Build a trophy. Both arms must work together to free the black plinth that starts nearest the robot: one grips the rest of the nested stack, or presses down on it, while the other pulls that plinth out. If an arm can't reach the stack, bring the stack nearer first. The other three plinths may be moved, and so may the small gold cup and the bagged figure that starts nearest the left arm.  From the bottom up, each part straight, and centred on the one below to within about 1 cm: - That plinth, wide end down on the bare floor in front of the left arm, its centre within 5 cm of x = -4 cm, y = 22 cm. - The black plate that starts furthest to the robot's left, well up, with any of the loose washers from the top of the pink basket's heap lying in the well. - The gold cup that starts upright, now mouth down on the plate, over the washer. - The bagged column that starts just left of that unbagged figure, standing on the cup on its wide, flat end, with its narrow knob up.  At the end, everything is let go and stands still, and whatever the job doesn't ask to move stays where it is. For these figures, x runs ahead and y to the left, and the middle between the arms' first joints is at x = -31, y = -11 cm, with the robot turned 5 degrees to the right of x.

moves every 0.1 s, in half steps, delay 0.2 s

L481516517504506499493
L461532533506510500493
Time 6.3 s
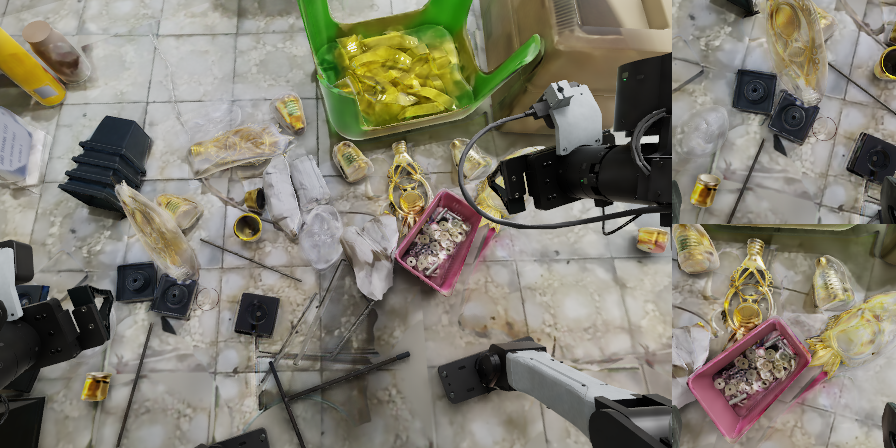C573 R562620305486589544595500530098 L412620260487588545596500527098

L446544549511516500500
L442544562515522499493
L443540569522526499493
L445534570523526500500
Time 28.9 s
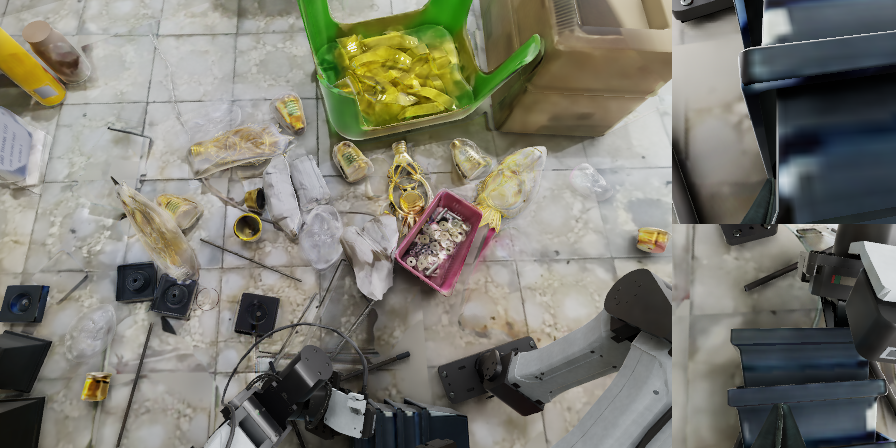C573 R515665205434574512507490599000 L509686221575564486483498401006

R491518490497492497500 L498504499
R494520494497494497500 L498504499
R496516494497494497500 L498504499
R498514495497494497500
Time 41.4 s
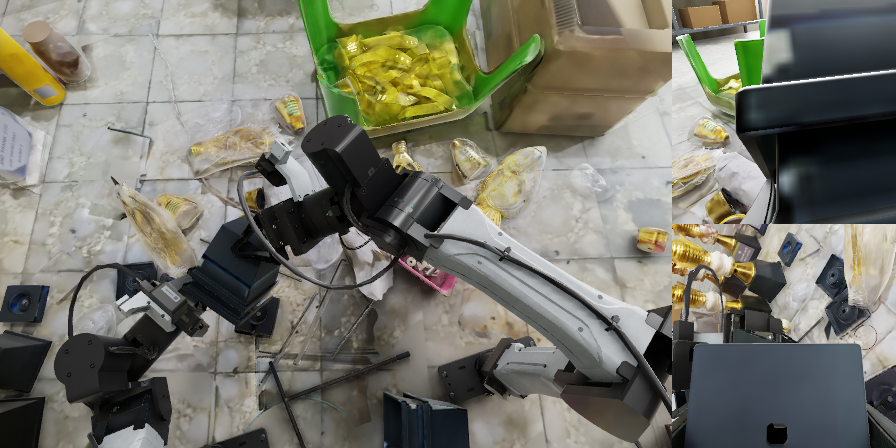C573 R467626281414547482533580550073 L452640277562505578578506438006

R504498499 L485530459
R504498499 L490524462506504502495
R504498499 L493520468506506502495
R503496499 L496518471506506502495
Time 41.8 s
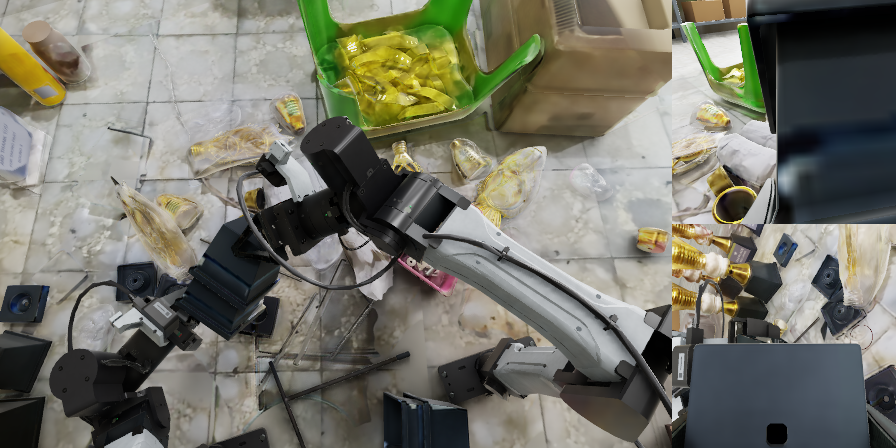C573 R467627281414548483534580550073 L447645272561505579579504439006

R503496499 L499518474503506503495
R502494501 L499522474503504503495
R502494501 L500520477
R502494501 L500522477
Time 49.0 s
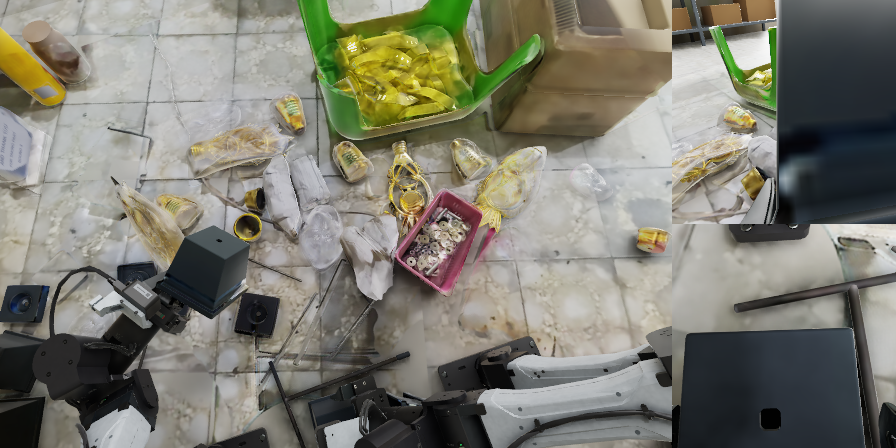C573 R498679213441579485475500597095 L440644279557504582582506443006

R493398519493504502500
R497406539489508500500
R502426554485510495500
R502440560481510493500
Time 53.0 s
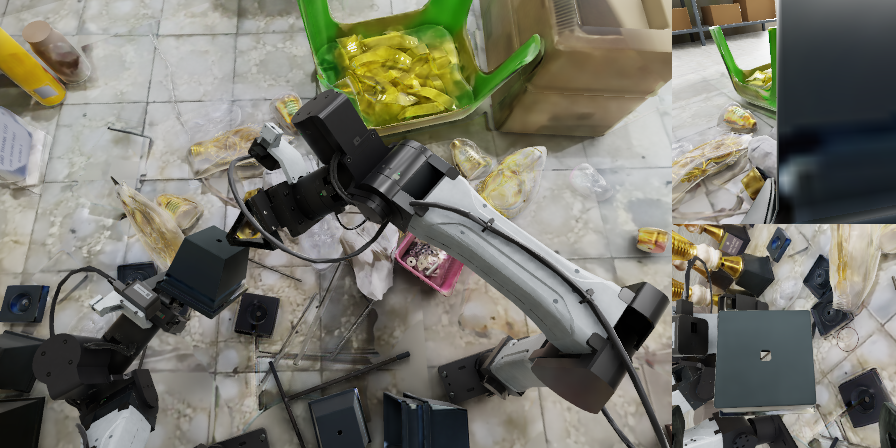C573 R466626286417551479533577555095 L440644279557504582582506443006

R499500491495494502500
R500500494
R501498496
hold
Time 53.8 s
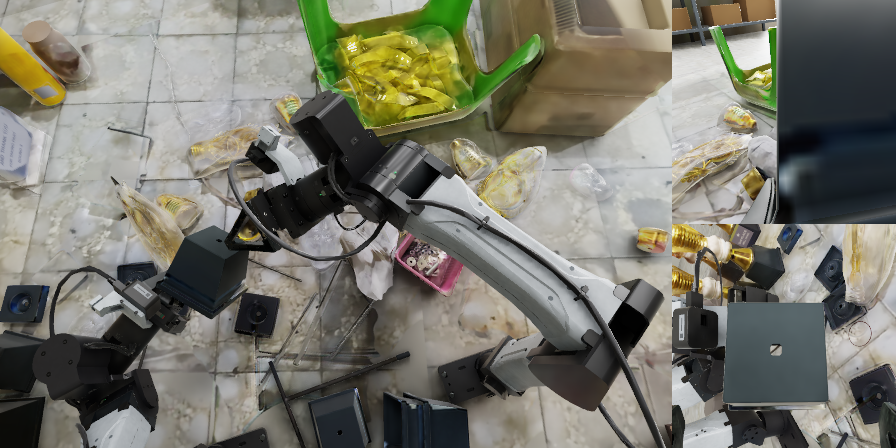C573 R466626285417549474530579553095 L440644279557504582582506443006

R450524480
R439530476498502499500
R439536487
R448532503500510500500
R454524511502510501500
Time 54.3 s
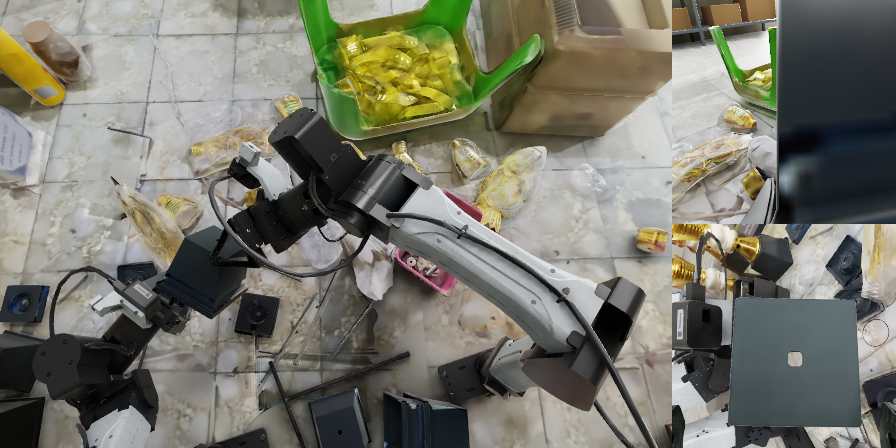C573 R458630278418548469528580553095 L440644279557504582582506443006

R456522510504510501500
R469514510504510499500
R481506512504510501500
R490500516504510501460
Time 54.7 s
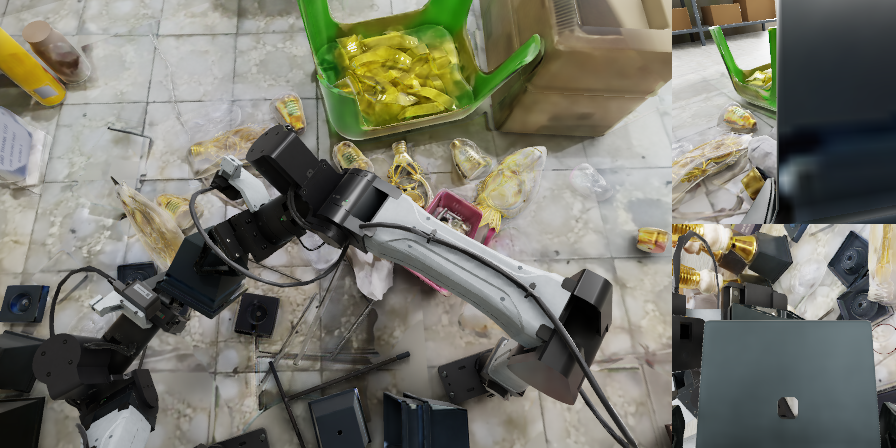C573 R453633277418548469528581552095 L440644279557504582582506443006

R492500516504508499460
R493498512504506501460
R494496511504504501460
R494496511504504501460
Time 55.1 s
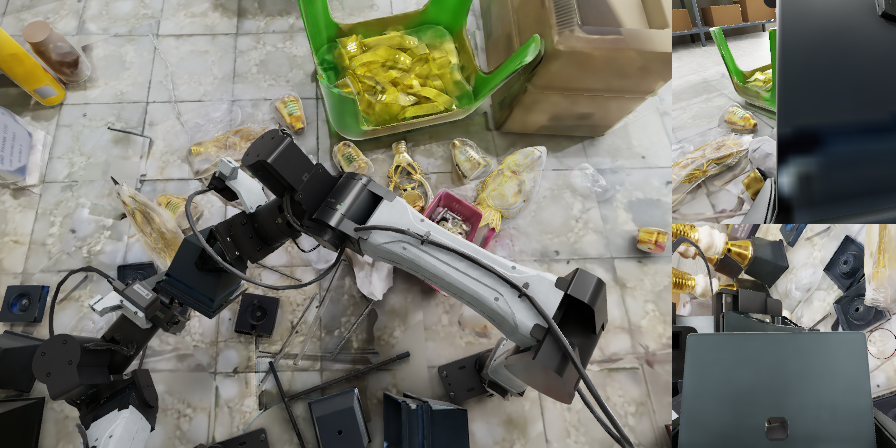C573 R452634278418549471530580552074 L440644279556504582582506443006

R494496511504504501460
R494496511 L500502500500500500527
R495496509 L500502500500500500527
R495494507 L500502500500500500520
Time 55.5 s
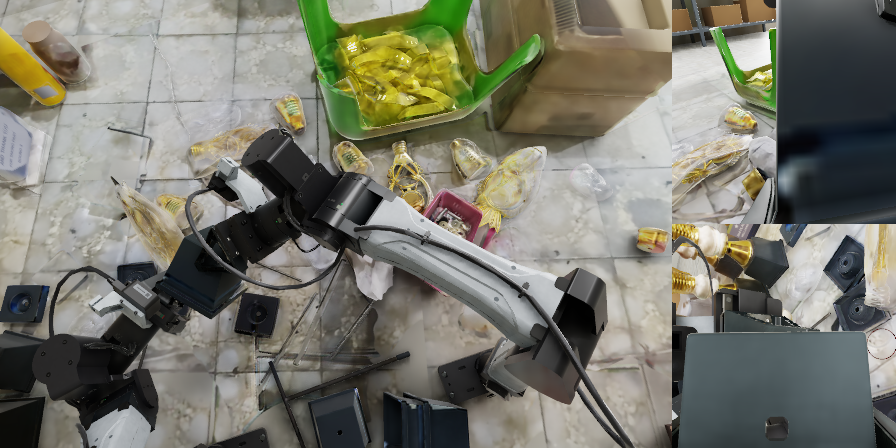C573 R452634278418549472530580552074 L440644279556504583582506444013

R497490501
R499488497
R499490496
R501494496 L487504478
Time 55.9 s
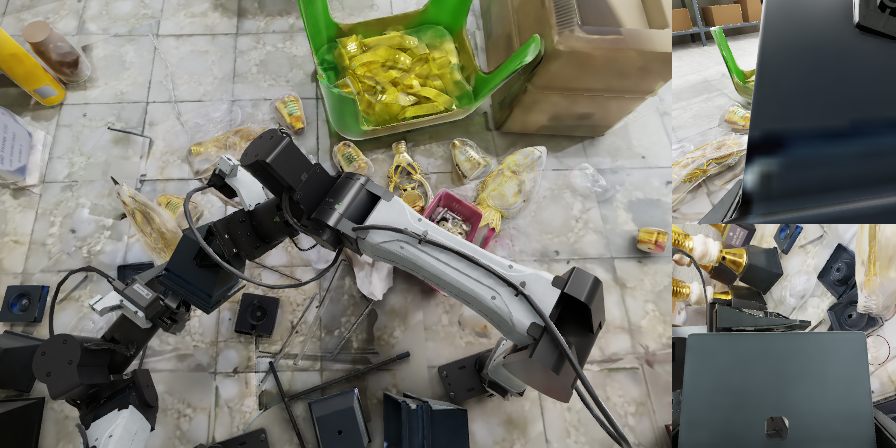C573 R451634280417550474531579552074 L440644279556504583582506444033

R501496496 L473508458
R501498496 L467514439
R501498496 L469514427500506500500
R502500494 L463510455491500495500
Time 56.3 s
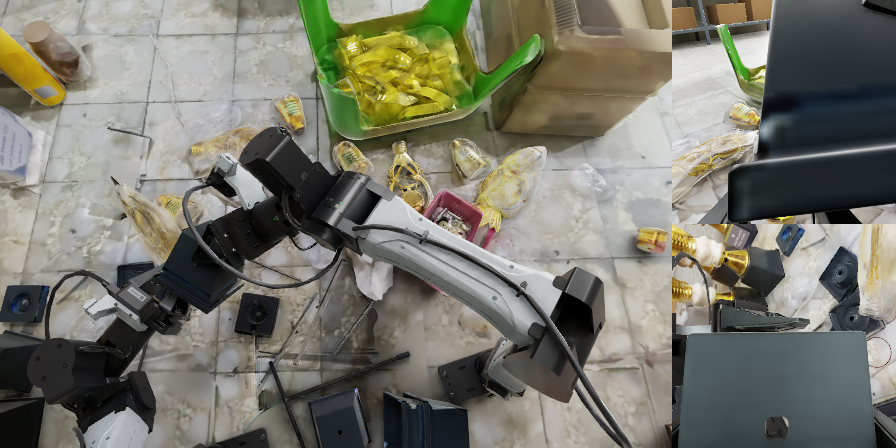C573 R451634280417549474531579553074 L435645276553504585584506447033

R502500494 L454508486479490488500
R501500496 L443508511471480481500
R501500496 L430502524469472480500
R489512471512494496490 L418508526465464479500
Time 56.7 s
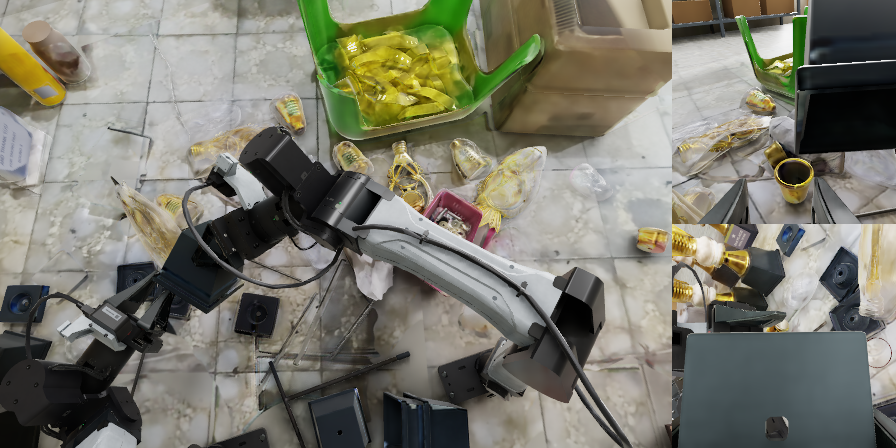C573 R451634280417549474531579553074 L428645273549507587587502451033

R477522447527488491490 L414516526459458477500
R467534431541484487490 L412522519458456476500
R467542433548486483490 L412526513456456476500
R470550447554490481490 L413530505454456475500
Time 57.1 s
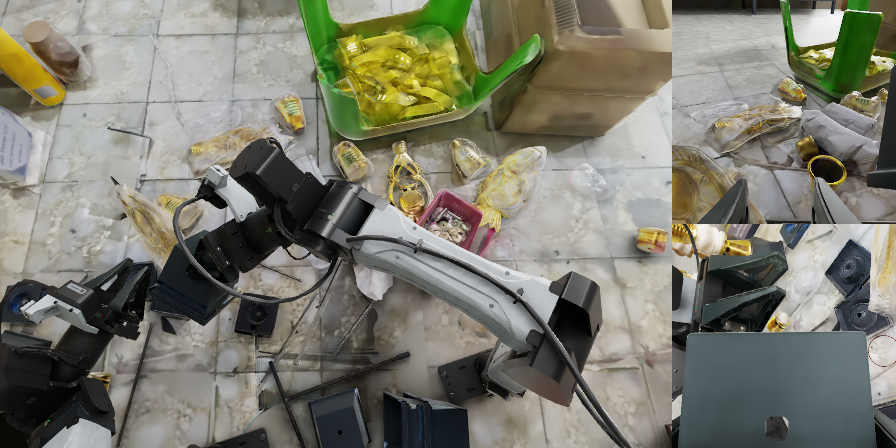C573 R448635273419551473528576558074 L418643278536515592593492464033

R473556458557492478490 L416532497453456477500
R473560463557492478490 L421532489453458477500
R473558463558492476490 L426532482453458477500
R475558463559494477490 L431532473451458476500
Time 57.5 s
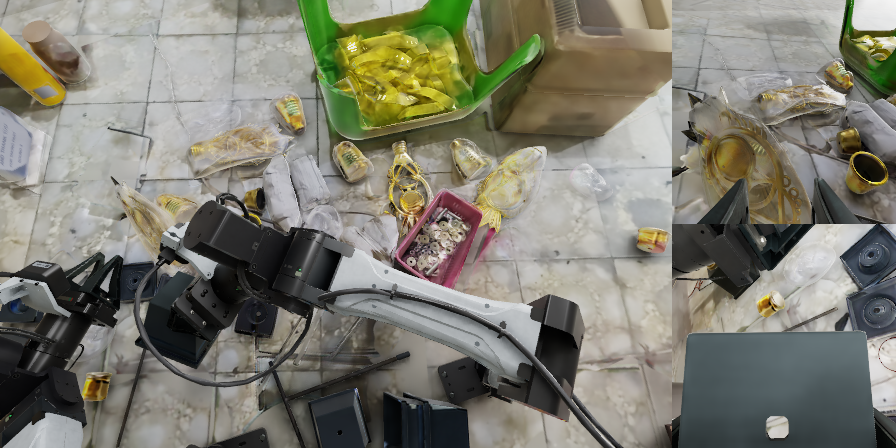C573 R442639259424561476524559577074 L405645281519530593597481486033

R473558463559494477490 L436530464451458476500
R471564468559494479490 L442528456451460478500
R466566477557494478490 L447528451452462479500
R479556499545498482490 L465526456463470480500
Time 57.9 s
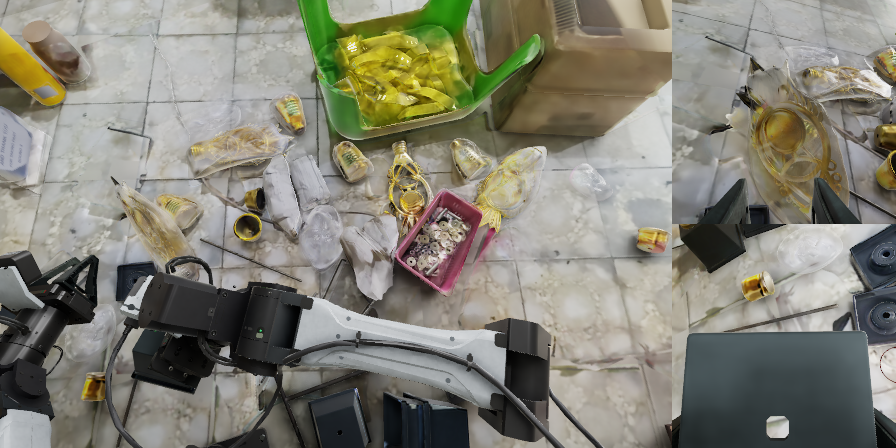C573 R434646245431571487518534592074 L393647279503550587596474512033

R473560511540500485490 L473526452464472483500
R468562518537502486490 L474522448464472483500
R462560518534502487490 L473514452467474484500
R457570519530500487490 L473508446465474485500
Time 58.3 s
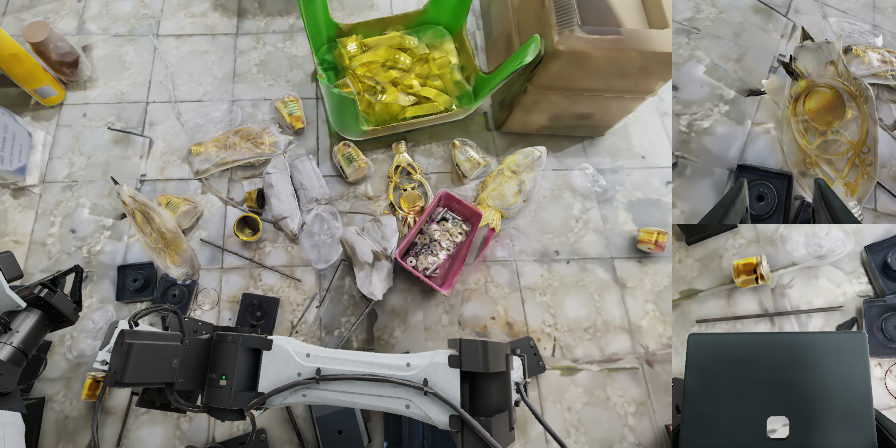C573 R428653241435576496515518597074 L388649275495564577592473528033

R458574523526500488490 L477510441463474485500
R461566531523502489490 L482510443465476485500
R469574533520504490490 L486510438465476485500
R474582531516504491490 L490510433463476485500
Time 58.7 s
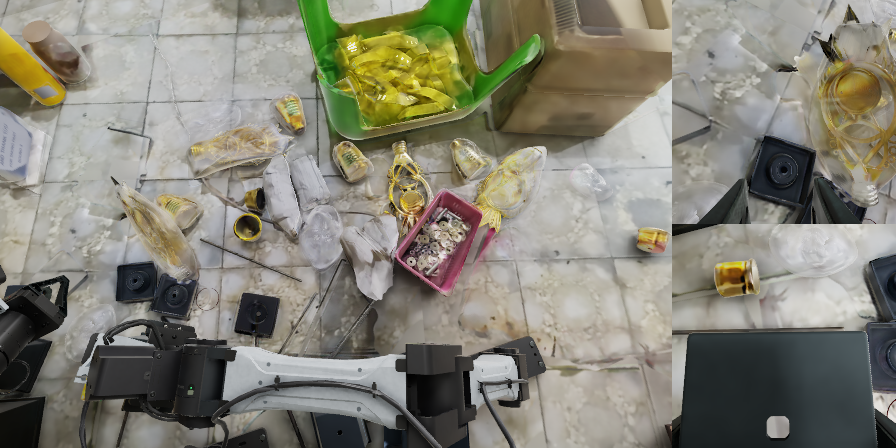C573 R419663241437578501512509599074 L383648270489574566588476541033

R475588529515504493490 L491506431463476485500
R478562526514506497490 L492500421459474485500
R485532524513506500490 L496498409453472483500
R489502524512506502490 L502496401451472482500
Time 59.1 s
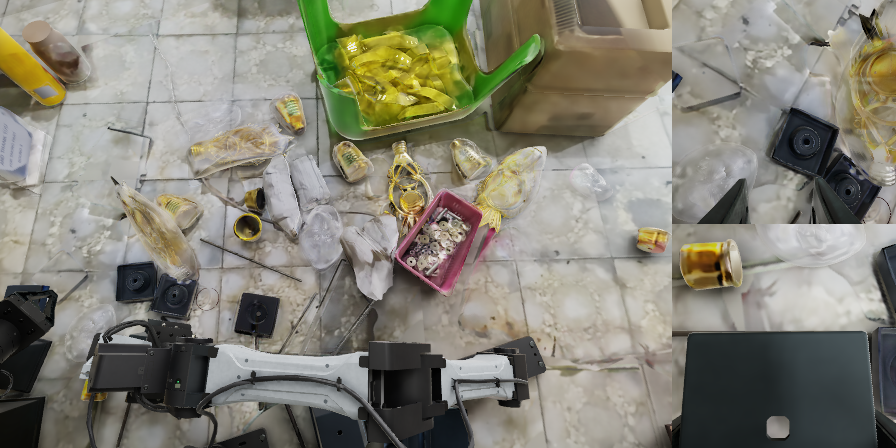C573 R416676242442581503512505599074 L381648263486584553583481552033

R487490523511506506490 L507498403451474482500
R490494522511506504490 L512500409456478482500
R496504522510506502490 L515504429467482484500
R498506518509504499490 L515504435471484485500
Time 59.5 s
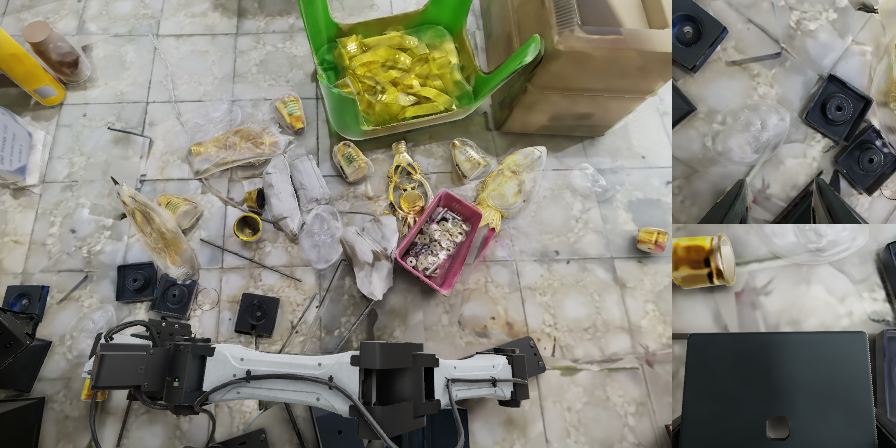C573 R414675243440580504512504599074 L379646254484593534577490563033

R499506515506502500490 L515500442475486487500
R500508511 L511496446476486489500
R502506507 L509496450480486491500
R503508503 L511498451481486489500
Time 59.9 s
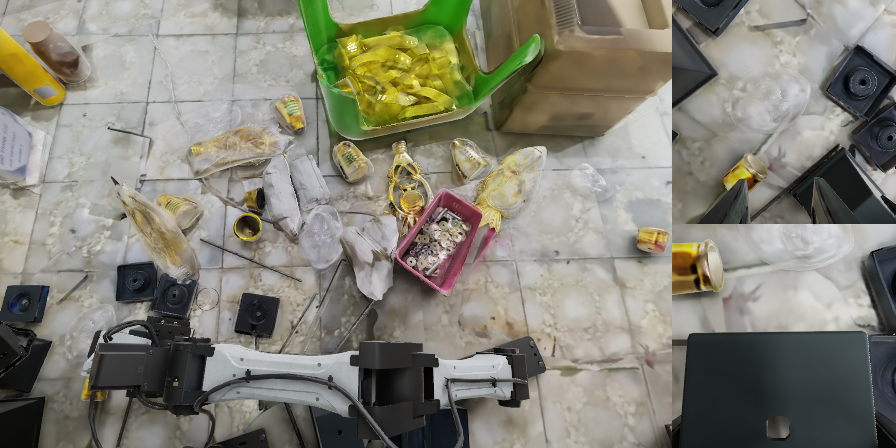C573 R414675244440579508513500599074 L379645248484596524574495567033

R504510501 L511498453481488489500
R504510501 L510496455483488489500
R504510499 L511496457483488489500
R504510499 L511498464486490491500
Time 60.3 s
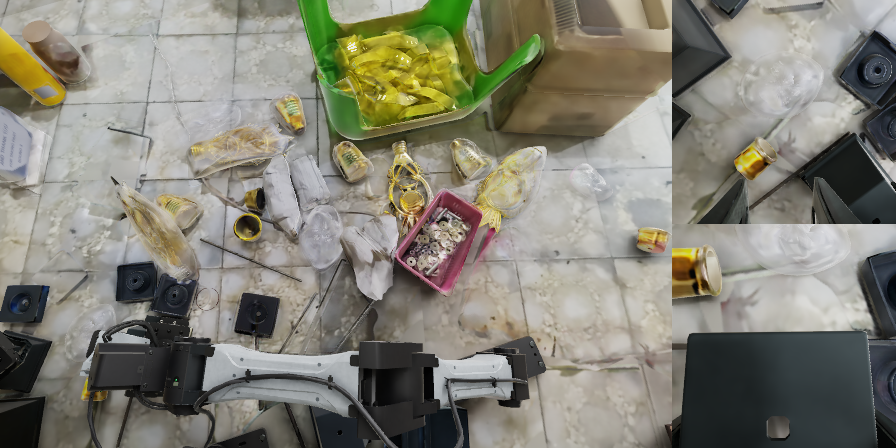C573 R414675245439579508513500599074 L379645245485597518572498569033

R505508498 L511500470488490491500
R503506499 L512502472491492490500
L511500474493492491500
L511500476493492491500
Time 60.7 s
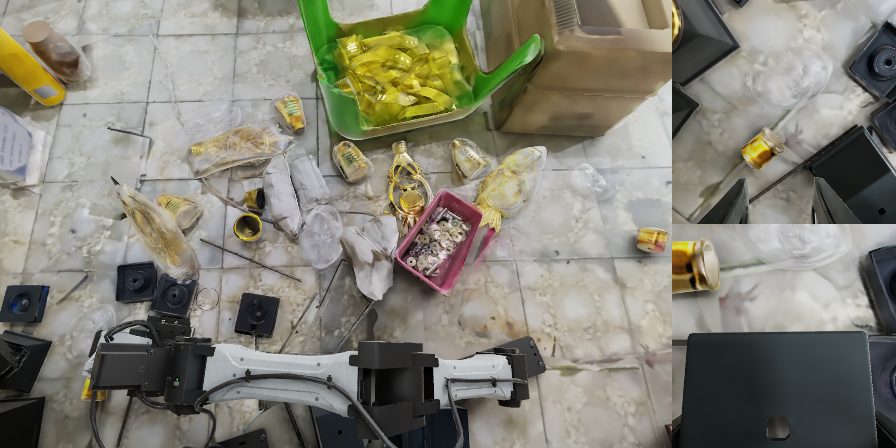C573 R414676244440580508513500599074 L379644243485598515571500570033

L509500480494494494500
L509500488496496494500
L506500494
L503500497
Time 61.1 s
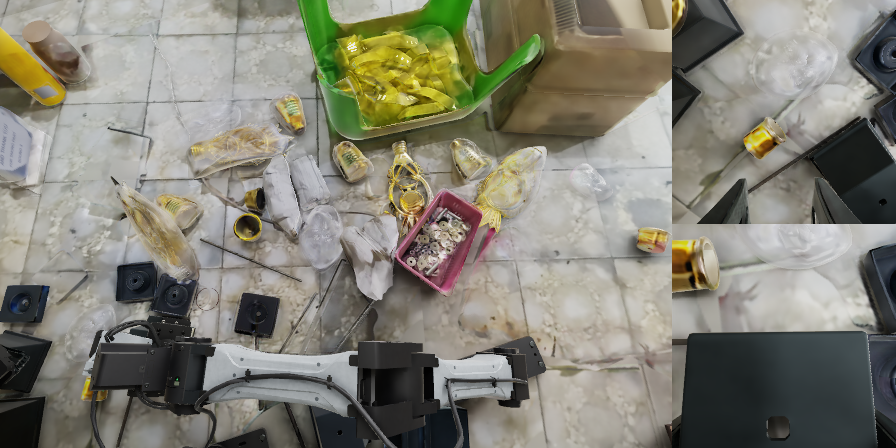C573 R414676244440580508513500599074 L380644241488599512569500572033

hold
hold
hold
hold
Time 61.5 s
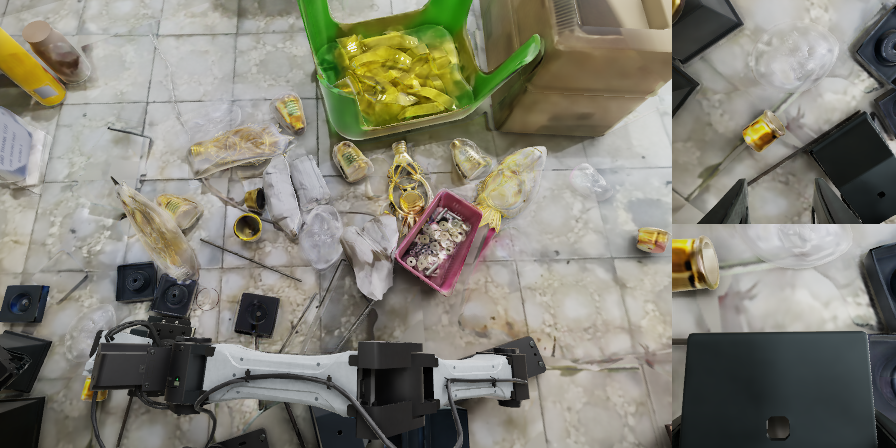C573 R414676244440580508513500599074 L380644240489599511569499573033

R505500498499500496490
R508502496496500492490
R508506496498500493490
R510506497498500495490
R509508499
R509512499
R509512499
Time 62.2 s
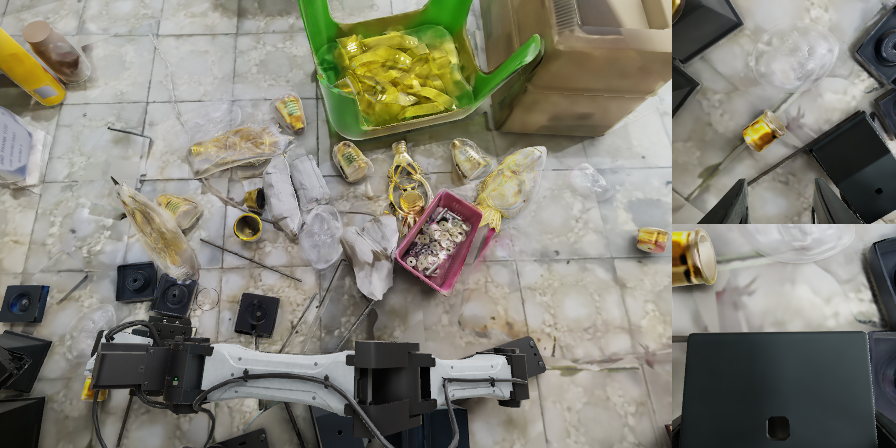C573 R414677244442581508513500599074 L380644240489599511569499573033

R506506496
R508506496
R508506496
R509506499
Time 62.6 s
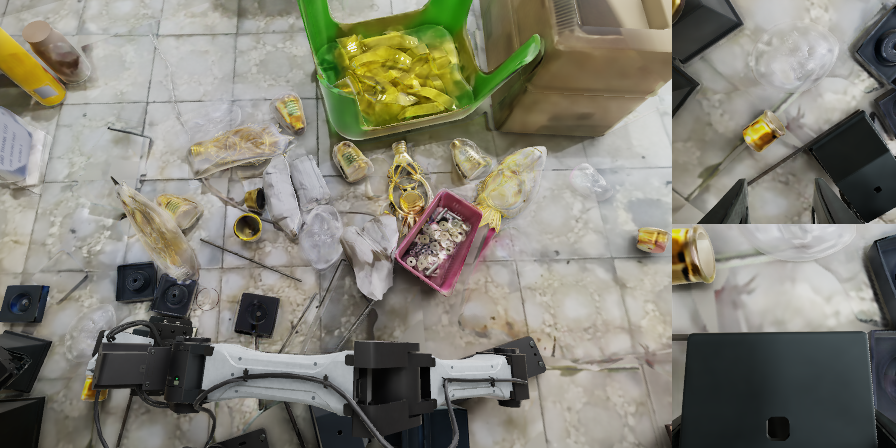C573 R414678244442581508513500599074 L380644240489599511569499573033

R509506499
R510506497
R510506497
R511506498
R511506498498500493490
R511504498498500493490
